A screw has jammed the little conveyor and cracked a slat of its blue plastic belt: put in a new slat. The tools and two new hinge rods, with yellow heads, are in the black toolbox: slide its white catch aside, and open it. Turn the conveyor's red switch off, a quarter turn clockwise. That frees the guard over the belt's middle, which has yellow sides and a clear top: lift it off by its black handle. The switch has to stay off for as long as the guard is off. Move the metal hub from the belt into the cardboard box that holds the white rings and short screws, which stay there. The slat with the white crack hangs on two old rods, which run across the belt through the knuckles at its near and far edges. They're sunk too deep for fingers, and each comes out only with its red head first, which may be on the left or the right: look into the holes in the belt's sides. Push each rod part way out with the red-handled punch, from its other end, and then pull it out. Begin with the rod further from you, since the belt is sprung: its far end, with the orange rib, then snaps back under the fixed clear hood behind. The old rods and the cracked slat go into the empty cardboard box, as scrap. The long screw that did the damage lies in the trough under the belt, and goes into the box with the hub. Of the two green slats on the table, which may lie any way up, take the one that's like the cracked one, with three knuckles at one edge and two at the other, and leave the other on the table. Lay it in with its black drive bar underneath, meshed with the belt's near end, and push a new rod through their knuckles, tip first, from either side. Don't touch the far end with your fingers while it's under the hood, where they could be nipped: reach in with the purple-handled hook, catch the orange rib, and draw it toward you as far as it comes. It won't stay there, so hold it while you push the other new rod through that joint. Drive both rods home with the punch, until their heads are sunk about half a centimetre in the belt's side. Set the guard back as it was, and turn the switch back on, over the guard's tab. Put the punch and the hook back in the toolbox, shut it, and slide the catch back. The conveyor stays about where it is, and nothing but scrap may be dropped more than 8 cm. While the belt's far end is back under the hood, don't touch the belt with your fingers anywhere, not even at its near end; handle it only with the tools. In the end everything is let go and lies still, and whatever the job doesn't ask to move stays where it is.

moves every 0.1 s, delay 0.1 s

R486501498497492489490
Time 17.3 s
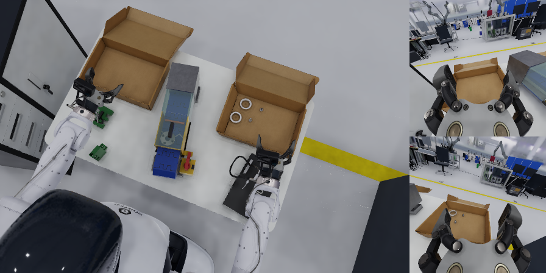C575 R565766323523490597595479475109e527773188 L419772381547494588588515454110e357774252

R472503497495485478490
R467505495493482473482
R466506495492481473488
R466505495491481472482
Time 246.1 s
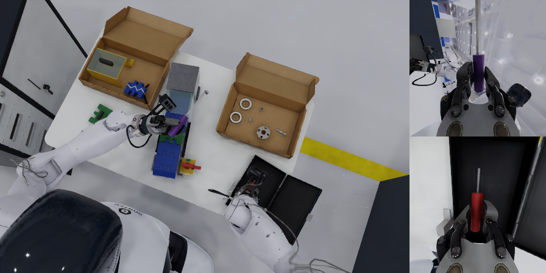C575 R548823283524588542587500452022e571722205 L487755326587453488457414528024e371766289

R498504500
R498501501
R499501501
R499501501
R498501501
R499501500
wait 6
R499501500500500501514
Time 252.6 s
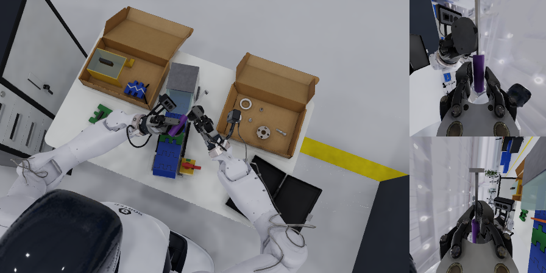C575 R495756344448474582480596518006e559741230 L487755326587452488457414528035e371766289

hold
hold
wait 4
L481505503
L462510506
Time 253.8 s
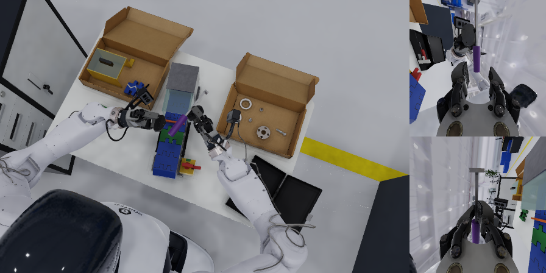C575 R495757343447478582484597515006e560739228 L469761333596473488475405517045e354758289

R550527460481501471496 L458501535519495529505e467462506
R545526459481499472496 L456505539519494529505e474466503
R544526460481499471496e511470455 L455507543519493528508
R545525460481499471496e506475460 L454510545519494528506
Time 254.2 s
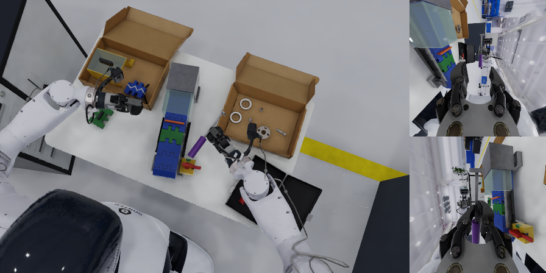C575 R512770327447525581524596486006e570724210 L451765348598518495518402490050e340743292

R544523461482500472496 L455512545518494529509
R545523461482500472496 L455514544518493529507
R543524461481499472496 L456512543518494529509
R544526461480499472496 L456513543517494529506
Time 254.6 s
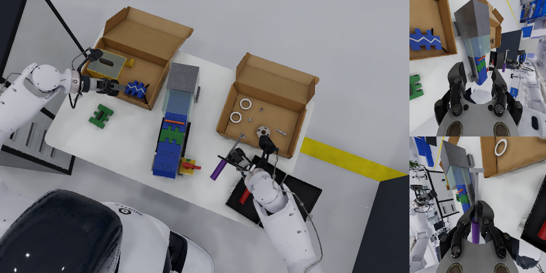C575 R531782311466566567561570462006e571716198 L431772366581557513558424470060e336733294

R544527460481499472496 L455514546517494528509
R547531457481499472496 L451517549518494529507
R543534463482499475496 L459521547517494528508
R539536469484499477496 L469524542515494526505e517509512
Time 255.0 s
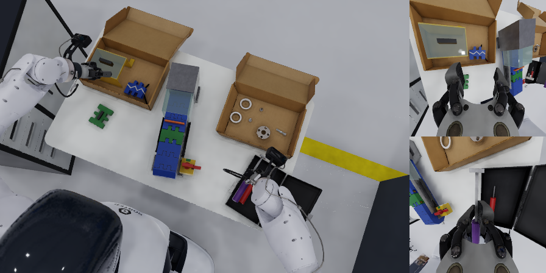C575 R550794294498590544582526449006e571713195 L410780386548579537586466462070e338729297

R533543479489499484496 L483533539512495521500e525516515
R530549484492499491496 L492540538510496517500
R518533489495500496496e499513505 L497527521504498509500
R505513495e499509500 L500508506
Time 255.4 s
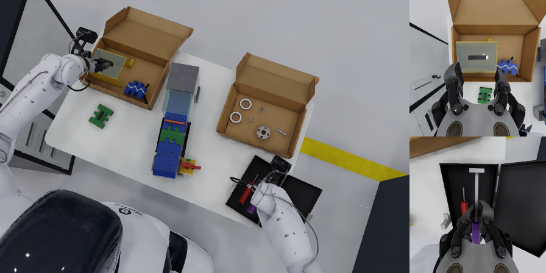C575 R564810286517594531585502448006e571716199 L403793401522582553593498464073e346734303

R498501501 L499498503
hold
hold
hold
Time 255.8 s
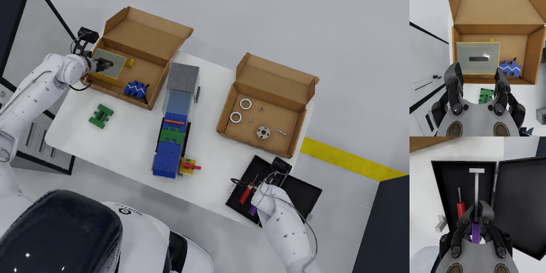C575 R564812285518594530585501447006e571718199 L403794402521582553593499464073e349735304

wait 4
R500520500 L502516508
R501539500 L505533517500499500500
R499538496 L504533515
R499525496 L501523511
R499511499 L499510508500499501471
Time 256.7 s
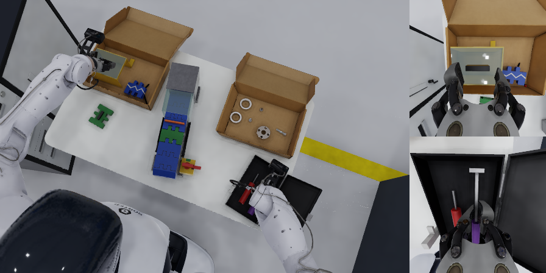C575 R564823286518594530585501447006e571722203 L405803408522582553594498465073e355738306

R499504498 L499503503500499501471
R499502499 L499499501501500500480
R499502499 L499500500501500500486
R499502498 L500500500500500500486
